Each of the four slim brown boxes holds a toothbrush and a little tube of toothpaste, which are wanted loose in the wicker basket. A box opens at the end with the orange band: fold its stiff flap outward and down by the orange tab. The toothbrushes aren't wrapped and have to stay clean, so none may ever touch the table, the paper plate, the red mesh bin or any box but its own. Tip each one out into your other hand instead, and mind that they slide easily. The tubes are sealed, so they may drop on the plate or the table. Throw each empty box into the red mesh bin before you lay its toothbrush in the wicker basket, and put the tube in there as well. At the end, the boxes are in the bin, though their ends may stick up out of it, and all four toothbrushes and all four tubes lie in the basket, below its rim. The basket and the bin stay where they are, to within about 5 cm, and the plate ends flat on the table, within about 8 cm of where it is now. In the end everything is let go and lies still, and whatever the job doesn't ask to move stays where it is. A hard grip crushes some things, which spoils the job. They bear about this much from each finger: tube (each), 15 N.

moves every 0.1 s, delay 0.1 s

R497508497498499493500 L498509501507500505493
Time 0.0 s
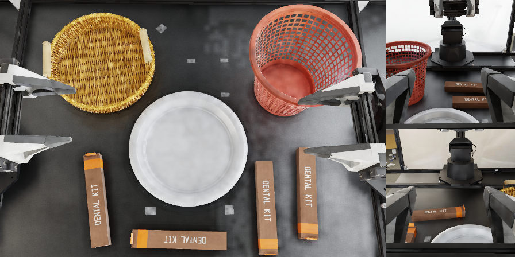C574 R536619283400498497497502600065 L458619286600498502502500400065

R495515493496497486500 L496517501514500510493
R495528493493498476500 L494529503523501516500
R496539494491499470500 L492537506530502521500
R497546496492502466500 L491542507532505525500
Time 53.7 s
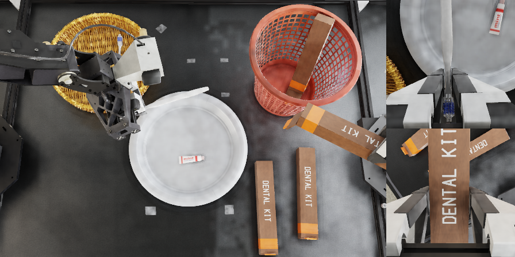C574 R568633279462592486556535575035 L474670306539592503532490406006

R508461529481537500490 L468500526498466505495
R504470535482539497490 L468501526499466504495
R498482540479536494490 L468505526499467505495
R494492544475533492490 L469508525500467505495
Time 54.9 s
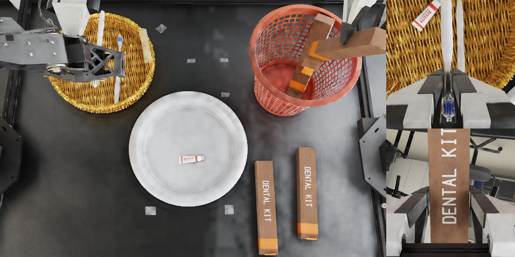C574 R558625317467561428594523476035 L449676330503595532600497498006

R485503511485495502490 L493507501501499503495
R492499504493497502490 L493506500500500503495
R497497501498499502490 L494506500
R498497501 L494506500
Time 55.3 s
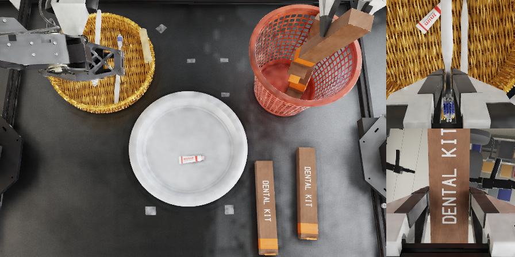C574 R553628321471547417595518477035 L448677331502594533600498501006

R499496500 L495505499
R499496500 L497502500
R499497500
hold
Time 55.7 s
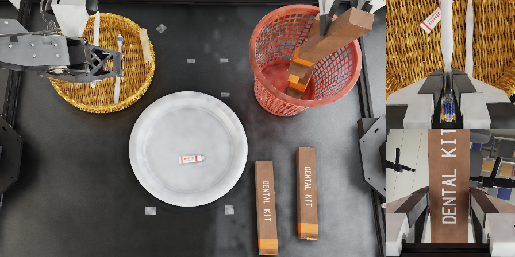C574 R553627321470547417595519477035 L447678331500595533600499501006

hold
hold
hold
R500501500500500500524
R500501500500500500524
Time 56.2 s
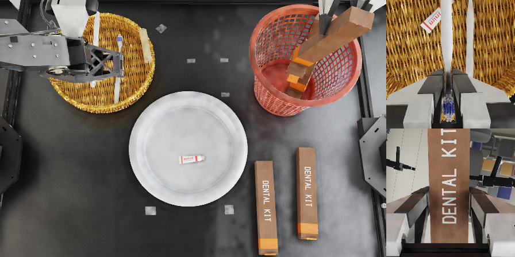C574 R553627321470546416595519477035 L447678331500595533600500500006

R501500501500500500520
R501499503
R503494508 L500509500
R505489512 L500518500
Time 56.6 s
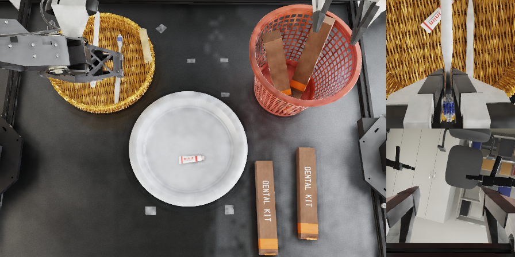C574 R553626322471546416595520477057 L447678331500595533600500500006

R507483517 L500528500
R509479522 L500533500
R507485516 L500535500
R505493508 L500535500
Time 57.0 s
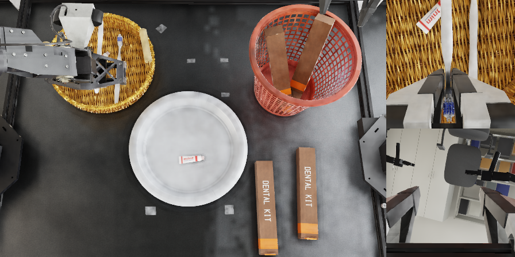C574 R554621327471546416595520478057 L447688331500595533600500500006

R502498503 L500528500
R501499502 L499520500
R501499502 L499511499
R501500502 L499505499
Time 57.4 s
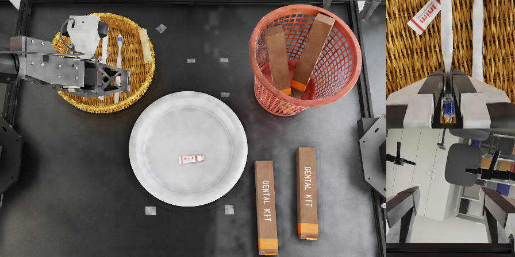C574 R555620328471546416595520478057 L447697331500594533600500499006

hold
L499501499
hold
L499501499
hold
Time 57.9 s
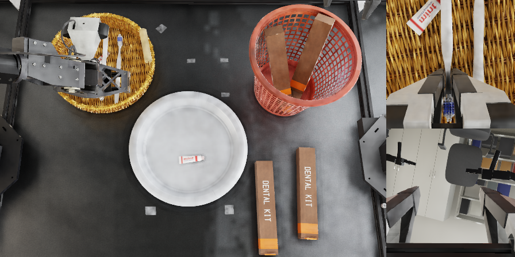C574 R555620329470546416595520477057 L447697331500594533600500499006

hold
hold
hold
L500499499500500500523
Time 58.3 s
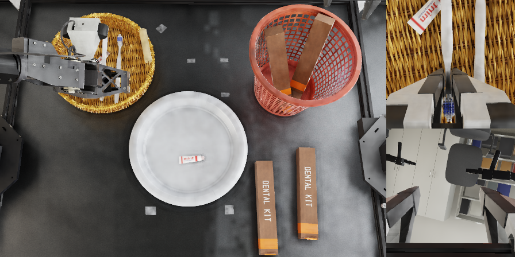C574 R555620329470546416595520477057 L447698331500595533600500500006

L500498500500500500523
L500497500500500500516
L500496500
L501482500
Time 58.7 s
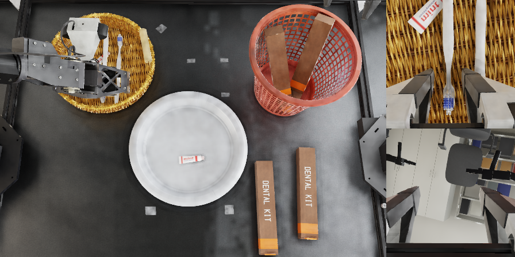C574 R555620329470546416595520477057 L447698331500595533600500500027

L502468500501501500500
L513455492500509502500
L525447484497517504500
L537459473495525506500
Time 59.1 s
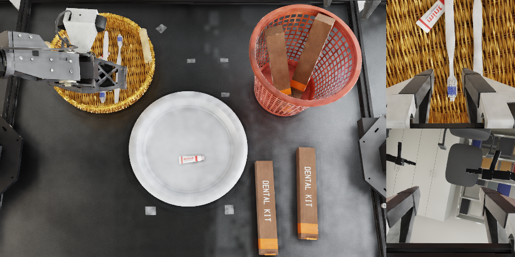C574 R555620329470546416595520477057 L446690331498595533600503497027

L544473467493529507500
L547487464492532507500
L548495463492533508500
L549497463492533506500
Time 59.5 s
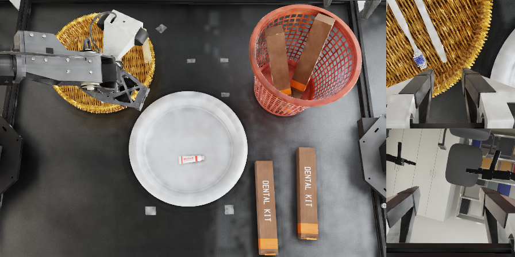C574 R555620329470546416595520477057 L460680319498597524590513458027

L550497462492533505500
L550497461492532504500
L550497461492532504500
L551497460491532502500
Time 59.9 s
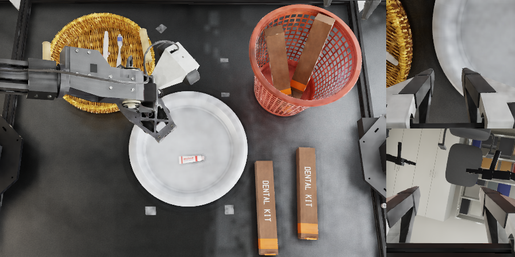C574 R555620329470546416595520477057 L476681306497599515563514424027

L551497460491532501500
L550502460491532499500
L549508460490532498500
L537517470493522498500
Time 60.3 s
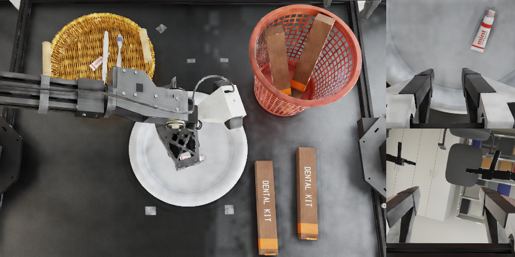C574 R555620329470546416595520477057 L492684294497600506527506404027

L525524481495513497500
L515523490497506497500
L511518495498503496500
L509512496499501496500
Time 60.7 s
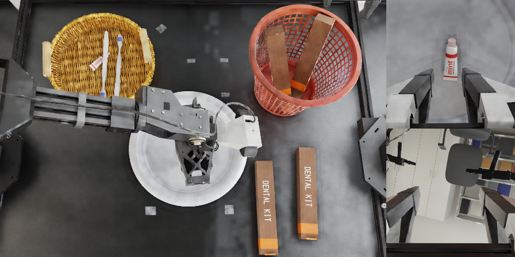C574 R555620329470546416595520477057 L498695288497600501512501401027

L506510496
L504507496
L504503497
L504499497
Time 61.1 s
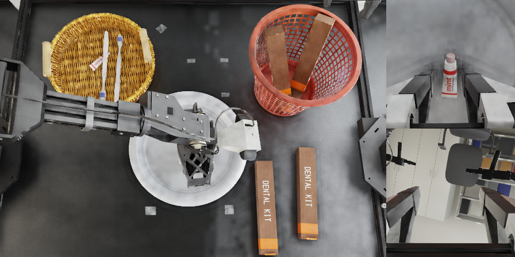C574 R555620329470546416595520477057 L499700288498600501511501401027

L504498497
L503498497
L503498497
L503498497
L503498497
L503498497
L503498497
R497502492504496505500 L502498497499501499482
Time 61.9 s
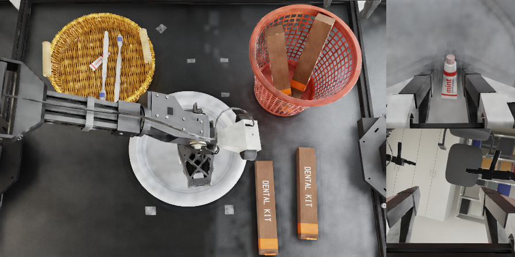C574 R555620329470546416595520477057 L500700288499600501511501401027

R494504484508493511500 L503498497499501499482
R491507471515486519500 L503498495499501499490
R488508461520481524500 L503498491
R487508457522477525500 L503498491
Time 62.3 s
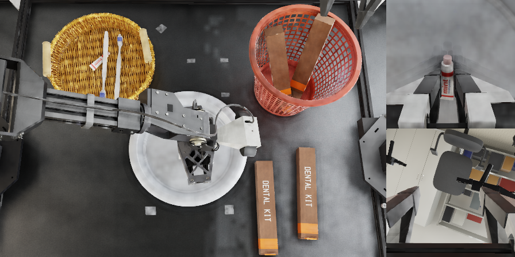C574 R553622324471551419592537490057 L500700290499600501512501401010

R488509458521475525500 L503498491
R489510460520474524500 L502484493
R489510462520474524500 L500469494
R489510463519472524500 L488453506499499499500
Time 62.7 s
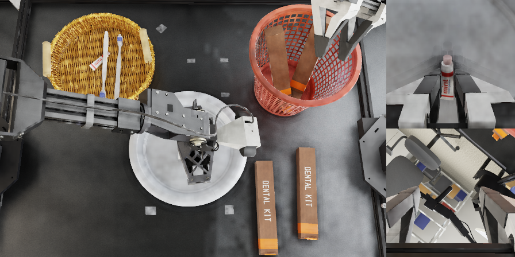C574 R549625310476563426574561529057 L499699289497600501512501401010

R490511464518471524500 L480439521499496496500
R490513466517470523500 L468444535500493496500
R491515467516470523500 L459455546500490496500
R491518469515469522500 L455463549500489496500
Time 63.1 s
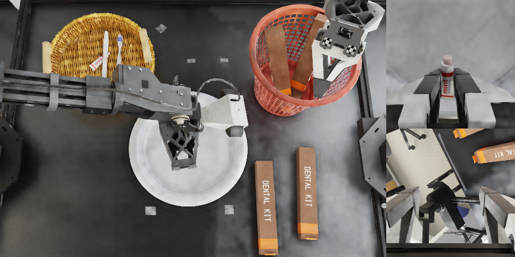C574 R546629298481572434537568564057 L489685296497600500517501401010

R492520471515468522500 L454466548500488495500
R493524473514467521500 L453471547501487495500
R493527475513467520500 L453476547501486495500
R494532477513466519500 L452484548501485496500
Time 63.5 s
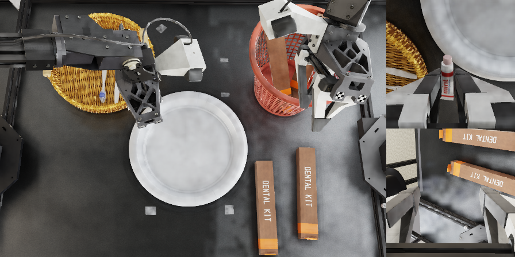C574 R543636289485579441489558580057 L472676314499600500533501406010

R495536479512466518500 L451491549500483497500
R496540481511465517500 L451496549500482498500
R497544483511465515500 L451500548500481499500
R498546485510464513500 L453507547500481499500
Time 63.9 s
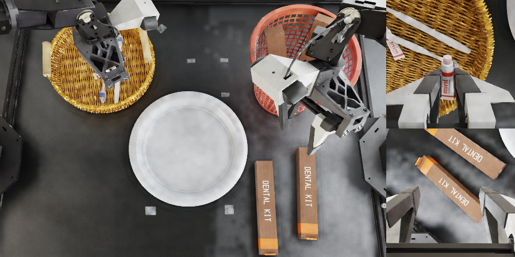C574 R541646284489584447448541575057 L456675329500600500550500413010

R498546485510464513500 L454514546500482499500
R499546485509463512500 L465533536500486499500
R499545486509463512500 L476551526500490499500
R500544485508463511500 L489547512500496499500
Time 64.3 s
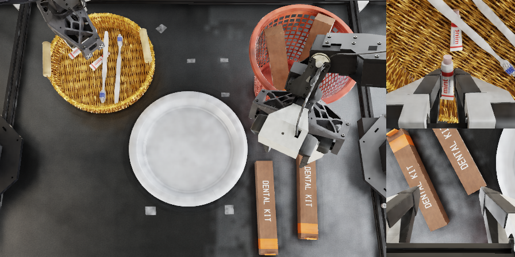C574 R540663279495589455411517542057 L438683346499600500570500428010

R500543486508462510500 L498534505
R501537488506469508500 L502516501
R502529490505475506500 L502506500
R503518493503486502500 L502500501
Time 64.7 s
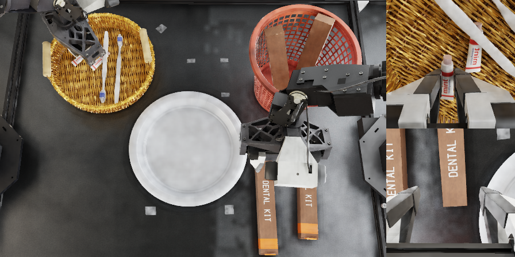C574 R539675276500593463400501503057 L435695348499600499572500430010

R504510496501494500500 L503499501
R505506497 L502499501
R505504497 L502498501
R505504497 L502498501
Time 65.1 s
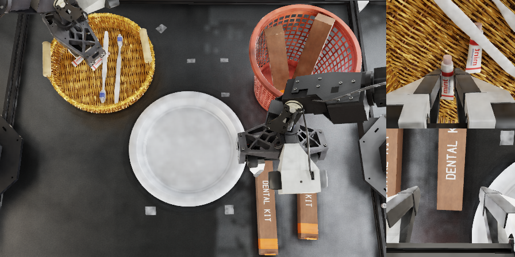C574 R538678276500593464400499495057 L435695348499600499571500430010

R505504497 L502498501
R503503497 L502498500
R502502497 L502499500
L502499500
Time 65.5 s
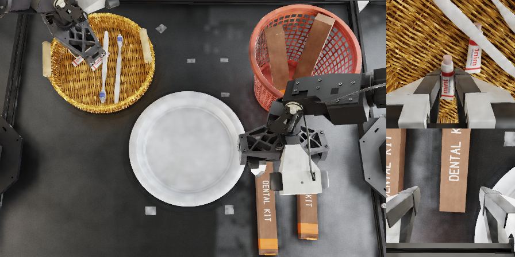C574 R539679275502593464400500494057 L436695348500600499571500430010

L501499501
hold
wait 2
R499512496500502500500 L501498500500500500518
R497525492500504500500 L501498500500500500518
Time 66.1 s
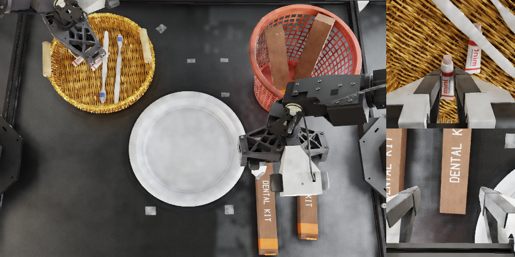C574 R539679275502593464400500494057 L436695348500600499571500430014

R496539486500505500500 L501496500501500500510
R496547483500504500500 L501495501
R498539485 L500484500
R499529489 L500472500
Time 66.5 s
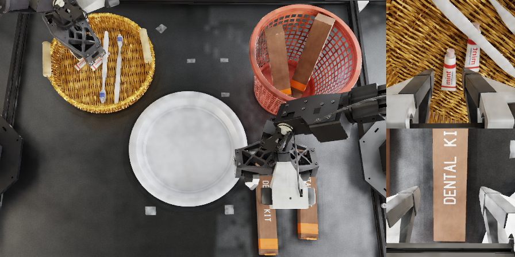C574 R538692270500593464400500499057 L436694348500600500571500430027

R500515495 L501453501
R500506498 L501441501
L501446501
L500457500
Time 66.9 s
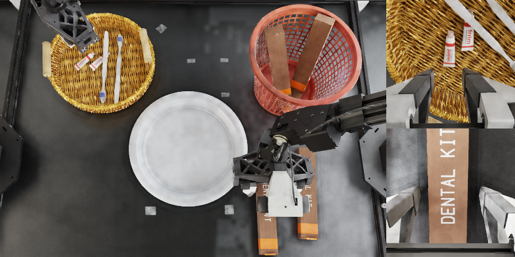C574 R538698268500593464400500499057 L436680348500600500571500430027

L501476500
L501490500
L502497501
L502499501
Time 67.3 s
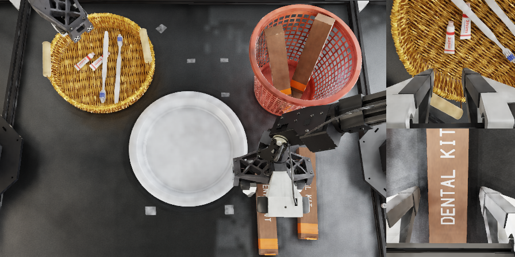C574 R538698268500593464400500499057 L436670348500600500571500430027

L501499501
hold
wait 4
R500500501500500500460 L510498491500505498473
R500500501501500500460 L519496482501510496473
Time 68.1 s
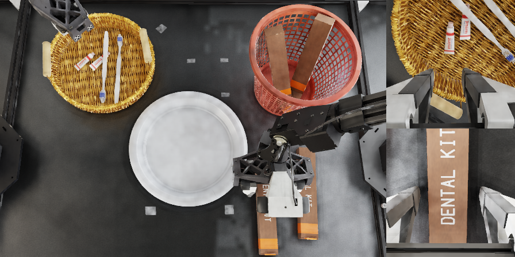C574 R538698268500593464400500499057 L436669348500600500571500430027

R500500500500501500460 L534491468503519493486
R501500500500501500466 L542489458503524492500
R500500501500500500466 L546489452503526491500
R500499501500500500466 L547490451503526490500
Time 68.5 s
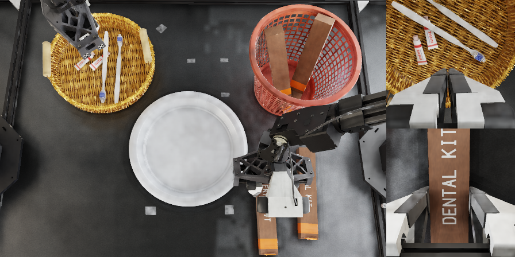C574 R538698268500593464400500499035 L449665337509600503553498415000

R500485501501504499490 L547489451503525490500
R500471502503507499490 L547489452502524490500
R498462506508519498490 L548487452502524489500
R494459508512530498490 L550486453502523488500
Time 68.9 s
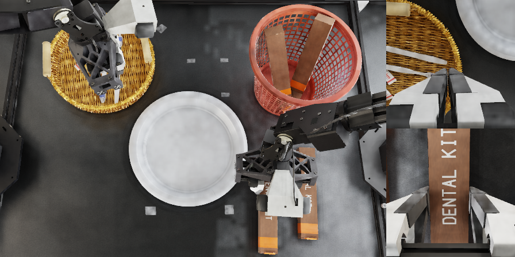C574 R539693269500594467400503509035 L466661320521598501523496403000

R492464510513537501490 L551487453502522489500
R490469510512538504490 L551488453501521489500
R491474512510539506490 L552486453501520488500
R494478512508539507490 L552486453501519488500
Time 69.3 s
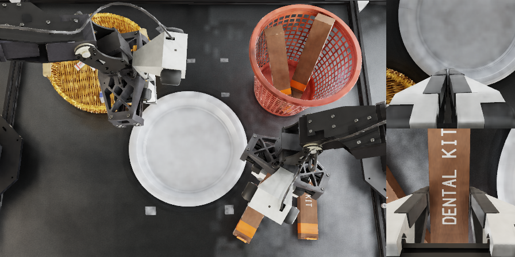C574 R538682272490598484417500555035 L483657303534594496495497400000

R493480511505540510490 L543488460501515490500
R492481511503540512490 L534491469500511492500
R492482510500539513490 L520494484500506495500
R492482511499538515490 L510497495500502497500
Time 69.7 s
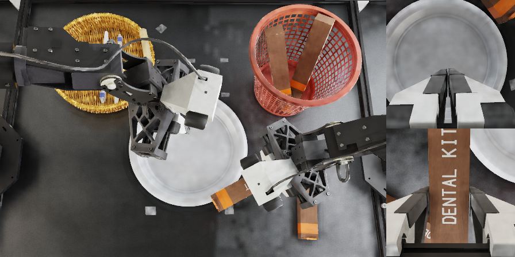C574 R536677275478598498452491587035 L496653290542590490478499402000

R492482511496538516490 L504498501
R492482510494537518490 L502498501
R493485508494529515490 L502498501
R493488506495521512490 L502498501
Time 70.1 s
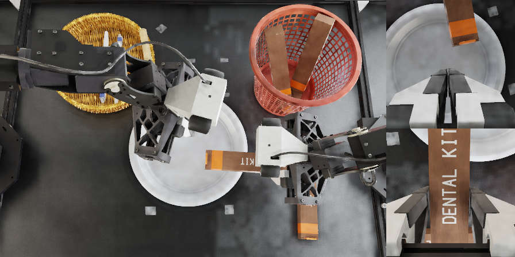C574 R534672279463593509505493600035 L498653289543590489476500403000

R494492503497510508490 L501499501
R495494501499502504490
R495496500
R496496500
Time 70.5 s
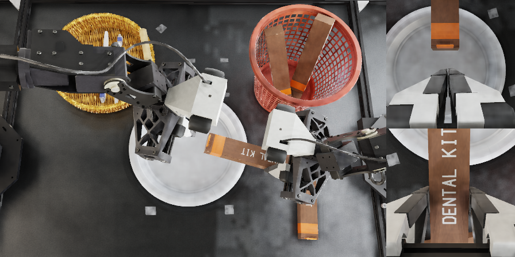C574 R534669281457589512524499597035 L499653289544589489476500403000

R496496501
R496497501
R496497500
R496497501
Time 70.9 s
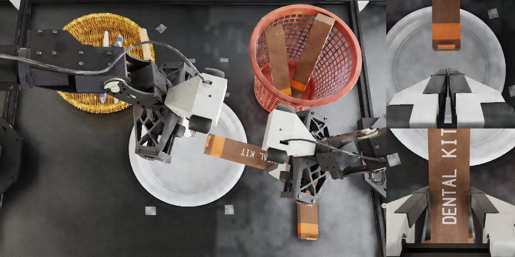C574 R533669281456589511524499597035 L499653289544589489476500403000

R498498501
R498498501
R498498500
R498498500
R498499500
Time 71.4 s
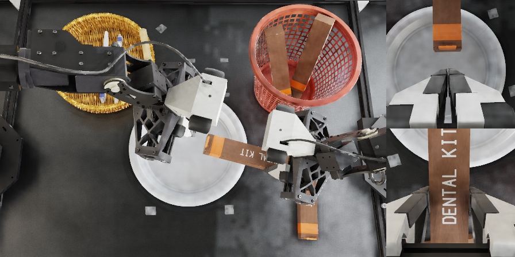C574 R533669281456589511523499597035 L499653289544589489476500403000

hold
hold
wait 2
L509506497
L519512495
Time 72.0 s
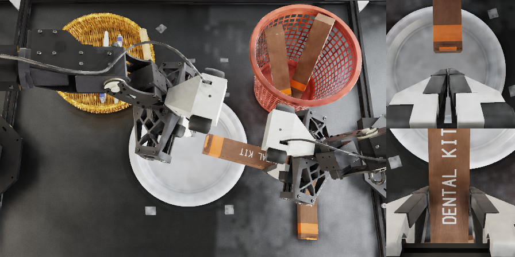C574 R533669281455589511523499597035 L499653289544589489476500403000

L524516494
L524515492
L518515493
L513516495
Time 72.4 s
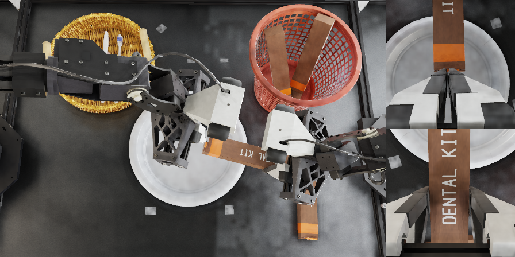C574 R533669281455589511523499597035 L505658287544589489476500403000

L506510498
L501507499
L492504501
L485503502
